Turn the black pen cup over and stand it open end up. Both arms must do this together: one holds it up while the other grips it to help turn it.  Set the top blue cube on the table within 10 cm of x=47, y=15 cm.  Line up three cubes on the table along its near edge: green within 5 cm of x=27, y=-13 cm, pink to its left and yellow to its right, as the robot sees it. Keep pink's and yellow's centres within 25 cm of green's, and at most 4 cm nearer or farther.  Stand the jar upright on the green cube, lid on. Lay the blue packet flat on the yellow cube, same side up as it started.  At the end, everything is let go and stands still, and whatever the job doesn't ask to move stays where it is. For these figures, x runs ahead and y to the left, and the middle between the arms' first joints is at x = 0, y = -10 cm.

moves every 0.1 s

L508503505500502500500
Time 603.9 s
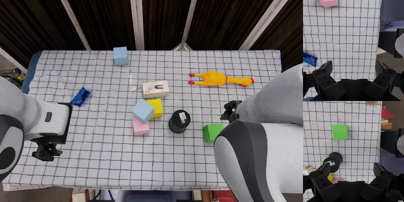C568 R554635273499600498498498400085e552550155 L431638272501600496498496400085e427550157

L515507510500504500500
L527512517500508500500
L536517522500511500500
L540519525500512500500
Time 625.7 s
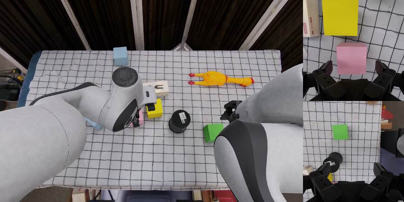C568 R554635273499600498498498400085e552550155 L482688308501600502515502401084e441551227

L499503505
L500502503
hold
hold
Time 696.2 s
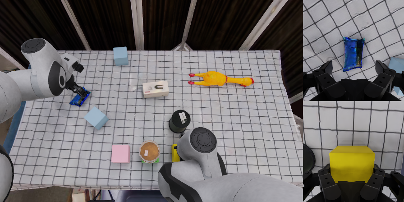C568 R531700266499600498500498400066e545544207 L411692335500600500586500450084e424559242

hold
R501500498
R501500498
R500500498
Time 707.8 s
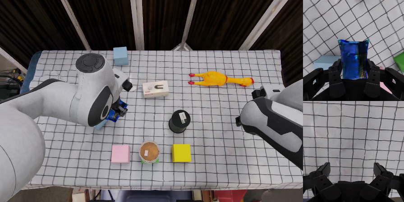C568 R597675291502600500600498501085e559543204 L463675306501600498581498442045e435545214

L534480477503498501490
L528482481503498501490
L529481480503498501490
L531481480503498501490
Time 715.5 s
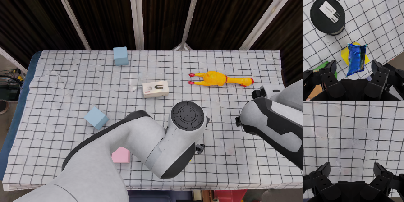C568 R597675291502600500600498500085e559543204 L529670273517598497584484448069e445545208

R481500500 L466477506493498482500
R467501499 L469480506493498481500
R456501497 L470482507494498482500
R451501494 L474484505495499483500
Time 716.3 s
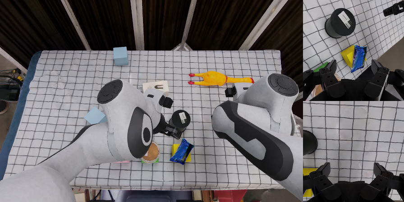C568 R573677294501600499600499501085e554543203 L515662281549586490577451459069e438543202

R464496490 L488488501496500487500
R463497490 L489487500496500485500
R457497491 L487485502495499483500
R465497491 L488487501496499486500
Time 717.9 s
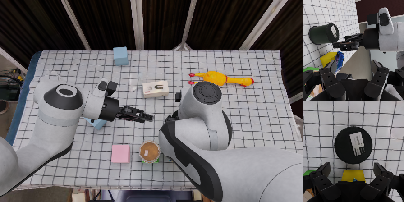C568 R531682292500600499600500500085e548543205 L495649290591539487536408483069e430544210

R504503498 L479479526495495471500
R504501499 L478479528495495471500
R504501499 L477479529495494471500
R504501499 L476479529496494472500
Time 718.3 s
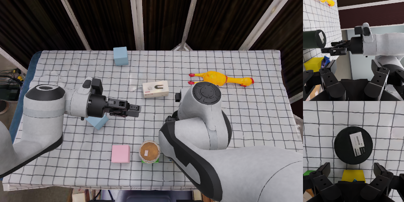C568 R531683292501600499600499500085e548543205 L488643296599513491512401493069e428547220

R504501499 L476480528496495474500
R503501498 L481484524498496479500
R503501498 L484485522499497481500
R502500498 L487486520500497484500
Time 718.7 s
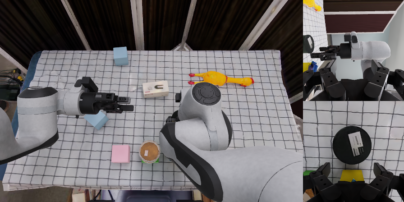C568 R532683292502600499600498500085e548543205 L482639301600494495494400499069e425551229

L488486518500497485500
L488488516501497487500
L489489514501497488500
L491491512502498491500
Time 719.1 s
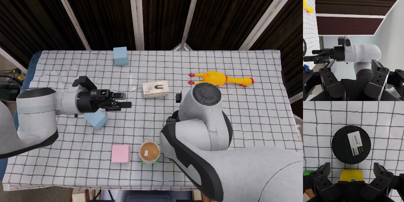C568 R532683291502600499600498500085e548543205 L479637303599485498485401501069e424553233

L492491512502498492500
L492490512502498491500
L491489512502498491500
L491490512501498491500
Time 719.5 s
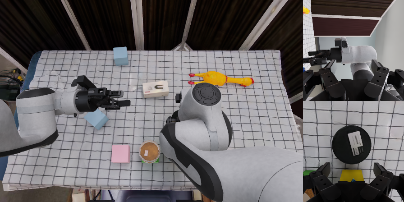C568 R532683291502600499600498500085e548543205 L478636304598481499481402502069e423554235

L492492511502498493500
L494493510502498494500
L496493508502499495500
L497493508502499496500
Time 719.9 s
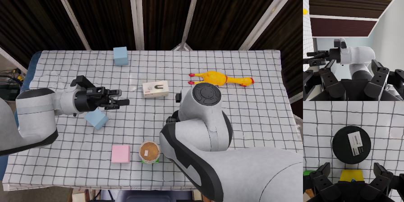C568 R532683291502600500600498501085e548543205 L477636305598478500478402502069e423555236

L497493508502499496500
L497493508502499496500
L497495506502499496500
L498498504502499497500
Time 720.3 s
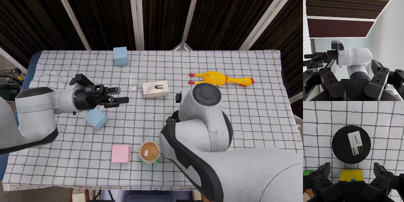C568 R532683291502600500600498501085e548543205 L476634306597476500476403501069e423555237

L499500502
hold
hold
hold
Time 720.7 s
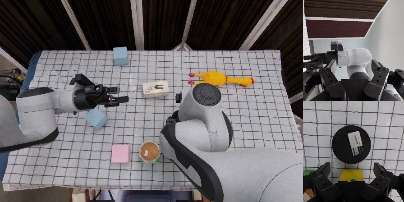C568 R532683291502600500600498501085e548543205 L476635307597474500474403500069e422556238

hold
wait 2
R499507501
R499514501
R499521502
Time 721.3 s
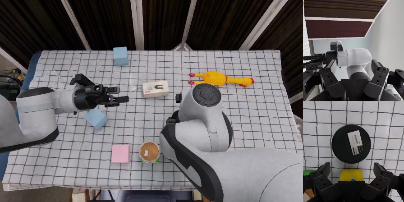C568 R532684291502600500600498501085e548543206 L476635307597474500474403500069e422556238

R498527503
R498528508
R498526513
R499521519
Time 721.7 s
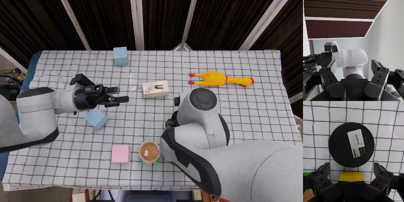C568 R532689291503600500600497501085e549544211 L476635307597474500474403500069e422556238

R498515524
R498511523
R498509523
R498508521
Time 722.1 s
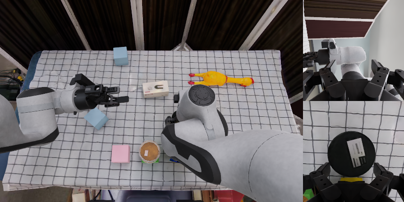C568 R532691295502600500600498501085e550546216 L476634307597474500474403500069e422556238

R499508520
R499508517
R499508516
R499508516
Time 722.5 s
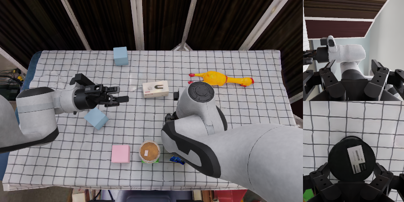C568 R532692298502600500600498501085e550546218 L476634307597474500474403500069e422556238

R499508517
R499507517
R500507514
R500506511
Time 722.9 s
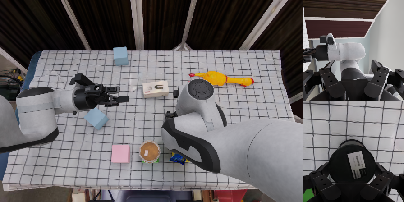C568 R531692300502600500600498501085e550547220 L476634307597474500474403500069e422556238

R500506509
R500506508
R500505508
R500505507
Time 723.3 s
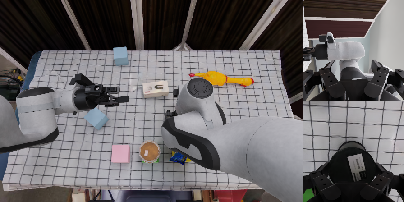C568 R532693301502600500600498501085e551548222 L476634307596474500474404500069e422556238

R500504505
R500503502
hold
R498499498
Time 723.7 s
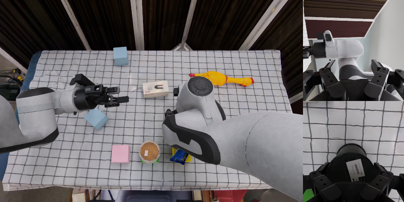C568 R532694302502600500600498500085e551549224 L476634307596474500474404500069e422556238

R498498498
R499497498
R500497498
R501497498
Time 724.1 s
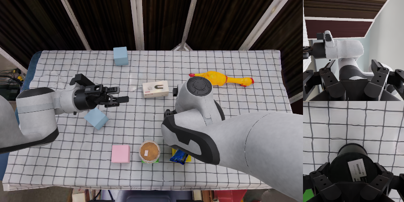C568 R531694302502600499600498500085e551549224 L476634307596474500474404500069e422556238

R502497499
R502497499
R501497499
R501498499
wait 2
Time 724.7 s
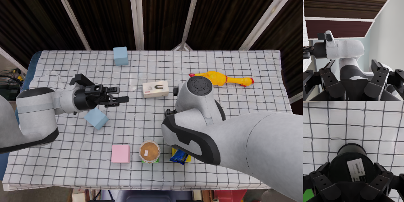C568 R532693302502600500600498500085e551548223 L476634307597474500474403500069e422556238

hold
hold
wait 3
R500500498500500501460
R500500499500500501460
